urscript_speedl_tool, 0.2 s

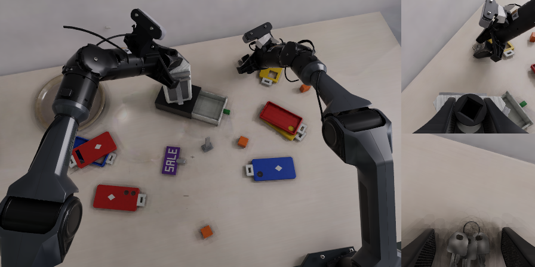R 152 750 563, -34 77 54, 85 0 53, 58. L -66 554 418, 61 59 53, 66 1 -75, 24. Camera 764, 0 92 38, 100 0 0

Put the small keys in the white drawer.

speedl(in_tool([0.000, 0.000, 0.000, 0.00, 0.00, 0.00]), a=5) # right
rq_move(209) # right
speedl(in_tool([0.000, 0.000, 0.000, 0.00, 0.00, 0.00]), a=5) # left
rq_move(255) # left
